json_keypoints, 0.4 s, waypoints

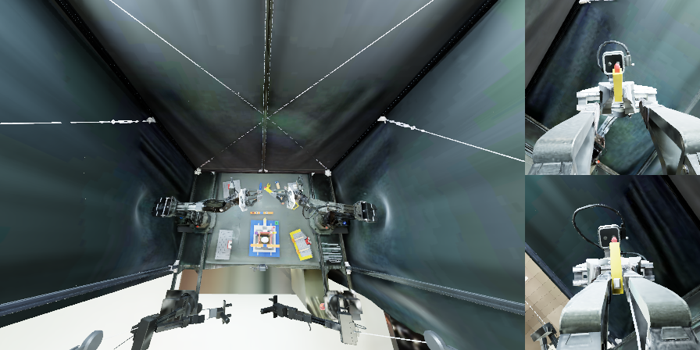R 73 -45 485, 18 93 32, 80 5 -60, 9. L 67 17 480, 27 -92 28, -80 -5 59, 38. Camera -180 15 1234, 43 -1 -90, 1 -100 1
{"right": {"points": [50.9, -156.4, 446.9, 61.1, -45.4, 493.8, 84.2, -43.9, 476.3]}, "left": {"points": [34.3, 127.6, 446.7, 43.3, 15.5, 497.5, 89.8, 18.6, 463.3]}}

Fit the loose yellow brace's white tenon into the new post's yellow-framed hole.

{"right": {"points": [50.8, -156.4, 447.1, 64.7, -45.2, 491.1, 80.6, -44.2, 479.0]}, "left": {"points": [42.9, 105.4, 456.7, 52.6, -5.3, 510.5, 99.2, -3.0, 475.2]}}
